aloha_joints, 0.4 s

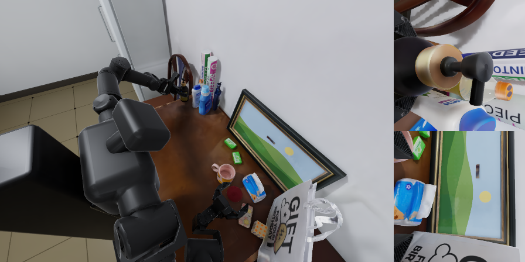R joints 22 -78 38 -138 -43 -19 -54, 373 -233 189, 95 11 -28, 12 -99 -1, 108. L joints 73 96 36 -79 98 0 -4, 493 634 112, 76 8 -64, 11 -99 0, 74. Camera 89 -313 949, 29 53 -80, 88 -47 0
[1.274, 1.669, 0.623, -1.370, 1.712, -0.004, -0.067, 0.69, 0.391, -1.356, 0.660, -2.405, -0.753, -0.336, -0.936, 1.00]

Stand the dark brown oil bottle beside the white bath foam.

[2.012, 1.907, 1.466, -0.903, 1.605, 0.109, -0.281, 0.31, 0.391, -1.356, 0.660, -2.405, -0.753, -0.336, -0.936, 1.00]
